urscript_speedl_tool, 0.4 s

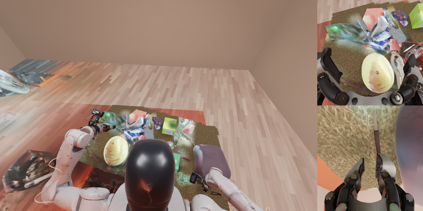R 366 1118 209, 0 100 0, 46 0 89, 22. L -346 758 521, 26 57 78, 95 2 -32, 121. Camera 1146, 2 73 68, 100 -2 0

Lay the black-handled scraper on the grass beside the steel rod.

speedl(in_tool([0.019, -0.003, 0.013, -0.01, 0.00, -0.39]), a=5) # right
rq_move(172) # right
speedl(in_tool([0.000, 0.000, 0.000, 0.00, 0.00, 0.00]), a=5) # left
rq_move(0) # left
